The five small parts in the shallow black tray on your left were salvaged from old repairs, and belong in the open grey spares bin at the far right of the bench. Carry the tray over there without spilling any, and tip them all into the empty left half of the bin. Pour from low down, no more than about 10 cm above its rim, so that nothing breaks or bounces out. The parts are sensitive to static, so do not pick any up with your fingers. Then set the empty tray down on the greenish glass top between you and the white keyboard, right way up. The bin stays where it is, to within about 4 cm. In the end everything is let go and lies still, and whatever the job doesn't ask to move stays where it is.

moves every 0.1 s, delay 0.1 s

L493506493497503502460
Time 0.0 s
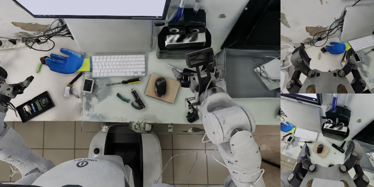C583 R532652292478556579596500527121e576657182 L362678294526527593596501472120e371706177

L487513487493507504460
L476522480489510508460
L472527477487512509460
L467532474486512510460e439471473
L467535472485513510460e438463469
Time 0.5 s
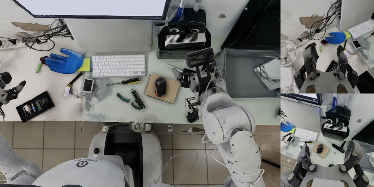C583 R532652292478556579596500527121e576657182 L354686285538542582589505456055e356701173

L466541469483514511470
L466542470484514510483
L467542471484513510494e460459486
L468543471484513510500e453441483
L472542472485513509500
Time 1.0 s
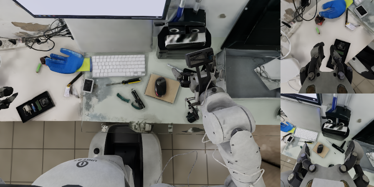C583 R532652292478556579596500527121e576657182 L339704272546568557574506433018e332681164

L474542473486511508500
L480537475487510507500
L484531477489508506500e483444516
L490518486493504504500
L496508493497501502500
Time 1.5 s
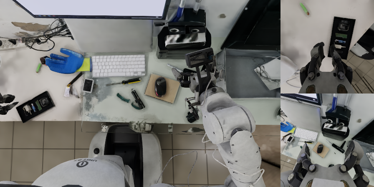C583 R532652292478556579596500527121e576657182 L329719262546581537562501421018e315647164

L499501499
hold
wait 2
L501505498499503501500
L502509497498507502500
L501514496497510502500
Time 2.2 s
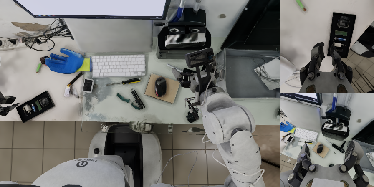C583 R532652292478556579596500527121e576657182 L329720261546582534559501419018e314644166

L500516495497511503500
L499519494497507503500
L499517496498503501500
L499514498
L498511499499501501500
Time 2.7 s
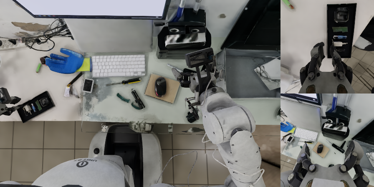C583 R532652292478556579596500527121e576657182 L330727260547584526549500413018e313637175

L499509499
L499508499
L499508498
L498508499
L498508499
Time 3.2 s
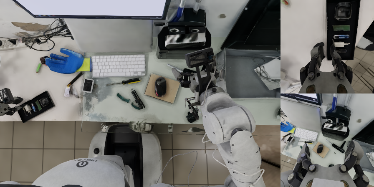C583 R532652292478556579596500527121e576657182 L330731260547584526548500412018e313636178

L499505499499501500482
L499502498499500500482
L499501499500500500492
hold
hold
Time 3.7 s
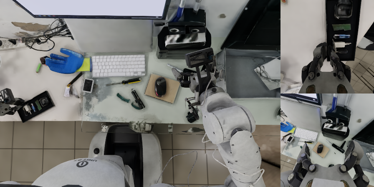C583 R532652292478556579596500527121e576657183 L330733260547584525547500412002e313636179

hold
hold
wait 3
R490508498500496500460 L501492500
R481515496500493500460 L503482502
R470524493499489499460 L515471510
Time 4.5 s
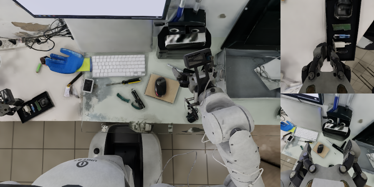C583 R530653291475556579595500530099e576658183 L329732259546585524548499412002e313636178

R464528492499486499460e498508498 L526464518
R460533491498484499460 L539465522
R459534491498484499460 L547468524
R458533491498484499475 L554474524502508500498
R459532492499483499489 L556478524502514500498
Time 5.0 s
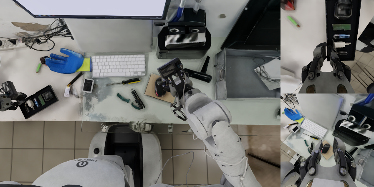C583 R511668288457558569585499553029e574663183 L345718267547585524547499412002e313636179

R458530492499482499500 L557482523501515500498
R458530493498483500500 L557485521501514500498
R458528494499482500500 L558489518501514499498
R458528494499482499500 L560491517501513499498
R459527495499482499500 L560494515500512500498
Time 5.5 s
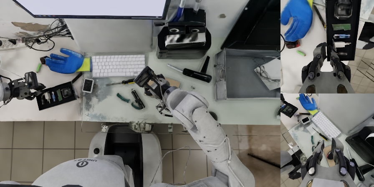C583 R490683284439560551563498577023e570671190 L373712276551585513526500403002e317629199

R459525496499482499500 L559495513501512500498
R461524497498482499500 L560496511501512499498
R462522497498481499500 L560497510500512499498e531487544
R464521498499482499500 L560499508500511499498e534487543
R464520499499483500500 L558500507501511500498
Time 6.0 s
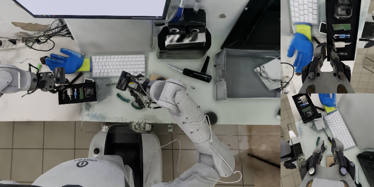C583 R470696281427563527534499594023e559681203 L402711282554584502506499400002e329623220

R469516499499485500500 L552499505501510500498
R474513500499487499500 L548499503500508499498
R481509501499490499500 L537499502500506499498
R484507501499492499500 L529499500500505499498
R492504501500496500500e498494509 L516498500
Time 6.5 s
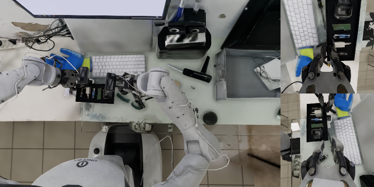C583 R458702280424564509512500599023e549684213 L423712283553585495492499400002e343622233

R497501500e503494504 L508497500e507494503
R502501501 L503497501e504494501
L502497502
L502496502
L503496501
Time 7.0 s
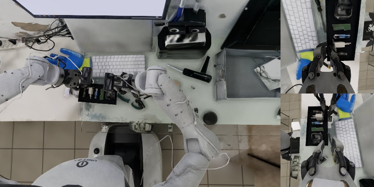C583 R456703280423564506508500600023e549683215 L426713283553585494490499400002e346621235

L502497501
L501498500
hold
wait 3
R496506501
R493512501
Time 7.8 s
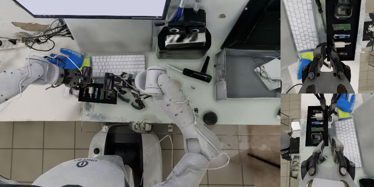C583 R456704281423564507509500600023e548683215 L427712283554584494490500400002e346620235

R492513499
R493512498
R496507498
R497506498e502497501
R498506499e503496501
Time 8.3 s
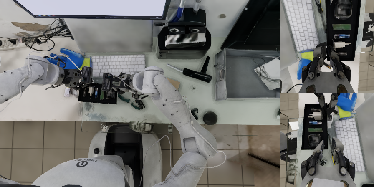C583 R453708281423564507509500600023e546685215 L427712283554584494490500400002e346620235

R501508500
R500507500
R500508499
R499507498
R499504498499499500478
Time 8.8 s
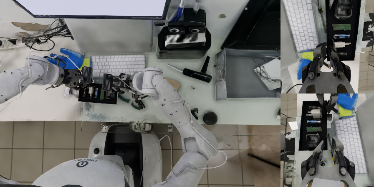C583 R453711282423564507509499600023e547685215 L427712283554584494490500400002e346620235

R499502498499499500478e502497502
R499501499500500500489
hold
hold
hold
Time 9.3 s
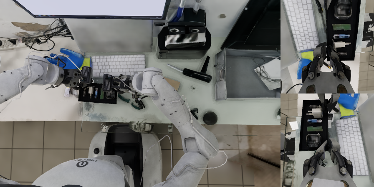C583 R452712281423564506508500600002e547684215 L426712283554584495490500400002e346620235

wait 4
L501500500500500500514
L501500500500500500513
L500500500500500500510
hold
hold
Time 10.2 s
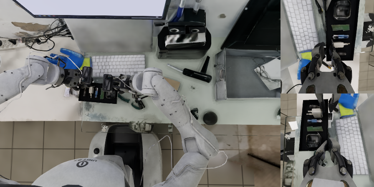C583 R453712281424564507509500600002e547684215 L427712283554584494490500400013e346620235

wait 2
L496489501
L494477501
R509497499 L488473503501494498500
R518495499 L484477503502489496500
R532492499 L474482503501485495534
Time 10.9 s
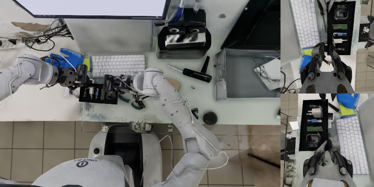C583 R454712281423564506508500600002e549683214 L424704284556583498495500400013e342617231

R540490497e527481487 L470483503501484494534
R544490498500506499499e532479479 L462486505501483494523
R544489499501511499499 L459488504501483494506
R541490497501517499499 L459492504501485495500
R540492496500521499499 L462494504500487496500
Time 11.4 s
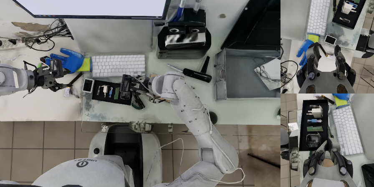C583 R472707280424564512516500599002e561676206 L408697286562578514521501402047e328618217

R539492493500521499499 L470496504500490497500
R540492493500521499499 L477497503501493497500
R542493493500521499499 L488499501501497499500
R544494492500522499499 L495500500
R546494491499522499499
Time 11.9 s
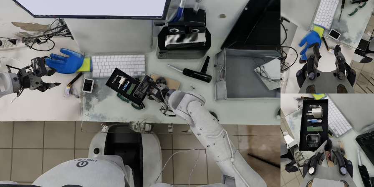C583 R494701278436563544557500583002e575656184 L395695287563574524536500407047e321621206

R546495490499521498499
R548495491499521497499
R549496489498521498499
R551495490499521498499
R552494491500522498499
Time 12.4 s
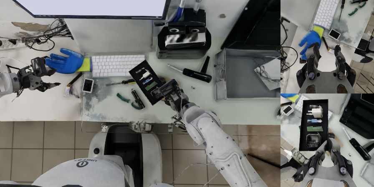C583 R518698274458564564584501554002e576622171 L395695287563574524536500407047e321621206

R552493491500522499499
R553493490500522499499
R554493490500522499499e485476482
R554494490500522500499e486480484
R555496489500522499499
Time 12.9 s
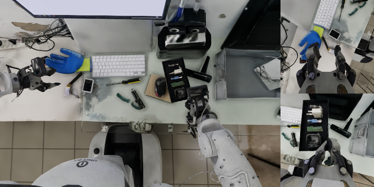C583 R545695270487564576599501517002e568607160 L394695287563574524536500407047e321621206

R556496489500522499499
R558496489500522499499
R559496489501522499499
R559498488501522499499
R558499488500522500499
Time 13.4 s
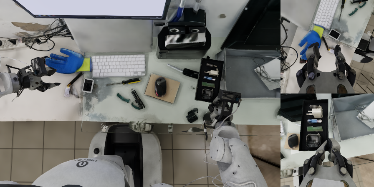C583 R573694264517564575597500477002e565603155 L394695287563574524536500407047e321621206

R552500489500520500499
R545500491500517499499
R532501493500512499499
R525500495501509500499
R513500498501504500499
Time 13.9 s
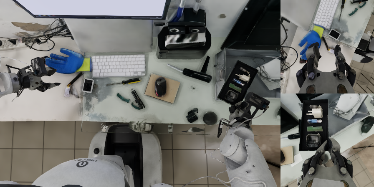C583 R595694258539564566586500449002e565605154 L394695287563574524536500407047e321621206

R506499500
hold
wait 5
R505496500497497497499
R511493500495494494499
R520488501492490490499
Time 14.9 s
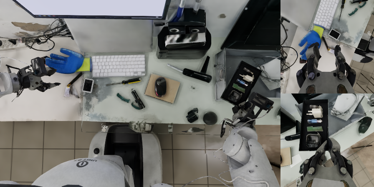C583 R599693258540565565587497450002e565604155 L394695287562574524536500407047e321621206

R524486501490488489499
R528483503488487489499
R530483504486487489499
R532484507486486489499
R531485510486485490499
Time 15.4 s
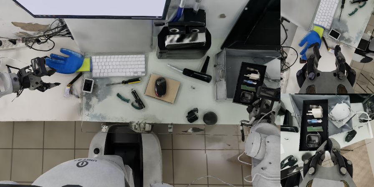C583 R610687260536571561593473476002e563599160 L394695287562574524536500407047e321621206

R531487513486485491499
R530489515487485491499
R528492517488485490499
R526495518489484490499
R522497520491483489499
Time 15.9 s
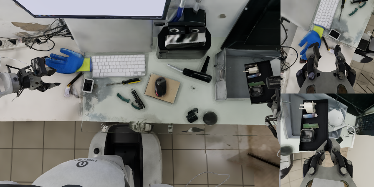C583 R624681266532579553589456512002e565599172 L394695287562574524536500407047e321621206

R520498520492483489499
R513499521493483489499
R510498522494483488499
R502498521495483487499
R498497519496484486499e501503507
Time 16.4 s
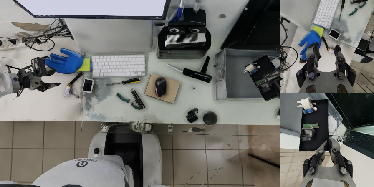C583 R632680277532579552569443544002e567603183 L394695287562574524536500407047e321621206

R492496515498484484499e499498499
R487494514501485484499
R481493508502486483499
R479491505502487482499
R475493502502488482499
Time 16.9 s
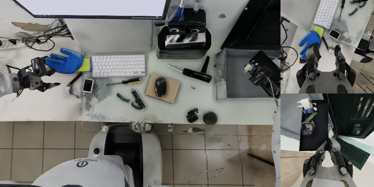C583 R627676283540568561535427559002e566600182 L394695287562574524536500407047e321621206

R474492500502489481499
R471495498502490481499
R469495496502491480499
R467499494502492480499
R466500493501493480499
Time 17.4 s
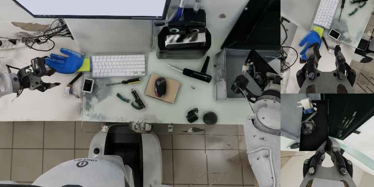C583 R616672284549551571499419558002e561594180 L394695287562574524536500407047e321621206

R465503492500494480499
R465504492499494479499
R464505494498494479499
R463504495497495479499
R465505498496496479499
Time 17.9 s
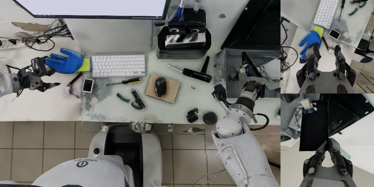C583 R598670281557526578459427555002e554588189 L394695287562574524536500407047e321621206

R465506500494496479499
R469508502492496481499
R473508505492496484499e489506529
R480507506493497488499e491505522
R485507505494498491499
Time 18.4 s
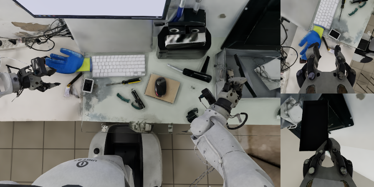C583 R586671281560515579436450558002e548589203 L394695287562574524536500407047e321621206

R492504503497499495499
R496503501
hold
hold
hold
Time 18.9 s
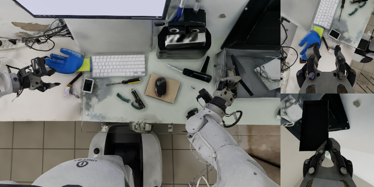C583 R582673283559514579431458559002e545589206 L394695287562574524536500407047e321621206

R501489495
R502477490499500501499
R504464488497501509499
R505458488494502516499
R500454490495502518499
R494458491495502519499
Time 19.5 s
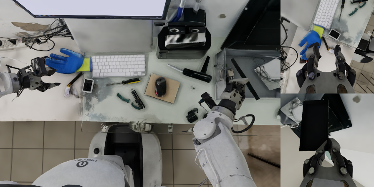C583 R582661278556531577439453564002e538578188 L394695287562574524536500407047e321621206

R485469492495502521499
R480474495495502521499
R471484497494501520499
R467490499494501520499
R460499499494501521499
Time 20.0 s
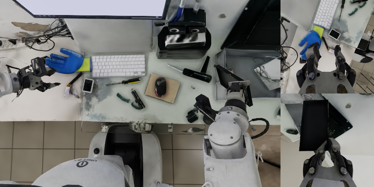C583 R572652274541561568463443573002e529573166 L394695287562574524536500407047e321621206

R457503499494501521499
R451510499493501521499
R449514499493501521499
R446520498492501521499e511503508
R446523497492501520499e513503512
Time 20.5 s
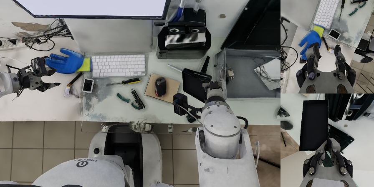C583 R548658272516580558488444582002e529573165 L394695287562574524536500407047e321621206

R445525497493500520499
R446527495492500519499
R446530494492500519499
R447531493492501519499
R447532492491501519499
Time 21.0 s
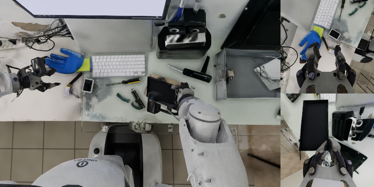C583 R521670271487587547508453588002e535575173 L394695287562574524536500407047e321621206

R447532491492500519499e521511530
R448534490492500519499e525516532
R449535489491501519499
R450536488491501519499
R450537487491500520499
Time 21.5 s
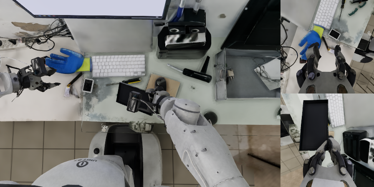C583 R496686268459583537523470593002e543581189 L394695287562574524536500407047e321621206

R452538485491500521499e524535545
R453539485490501521499e523543547
R455541485490502521499
R457542485491502521499
R460541484494501512499
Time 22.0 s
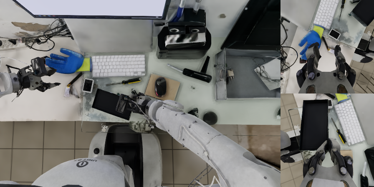C583 R472704262431567528532493595002e551598211 L394695287562574524536500407047e321621206

R461540483496500504499
R468535484
R477533487
R488526493
R493519495e497519511
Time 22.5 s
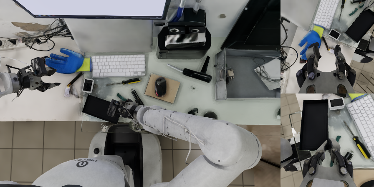C583 R457721257427563526533499595002e546614229 L394695287562574524536500407047e321621206

R497514498e500515506
R498511499
R499509500
R499507500
R499504500
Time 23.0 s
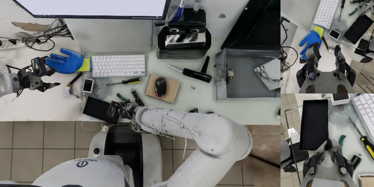C583 R456728256427564525532500595002e545620233 L394695287562574524536500407047e321621206

hold
hold
hold
hold
R500500500501500500514
R500500500500500500514
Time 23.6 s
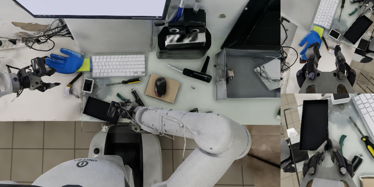C583 R456728256427563525532500595003e545621233 L394695287562574524536500407047e321621206

R500500499500500500510
hold
hold
hold
hold
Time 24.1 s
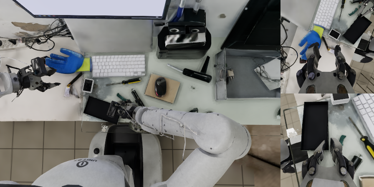C583 R456728256427563526532499595014e545621233 L394695287562574524536500407047e321621206

R500492499
R501485500
R506474501500500500534
R510468502500500500534
R518463503501501500523
R524461503501501500505
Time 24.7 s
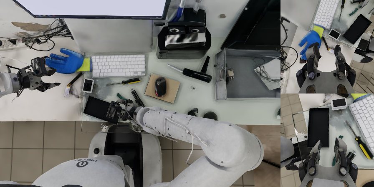C583 R458718255427564524532500595045e549613226 L394695287562574524536500407047e321621206

R528466503
R528472505
R524481504e518492468
R519485503e515496474
R510492502
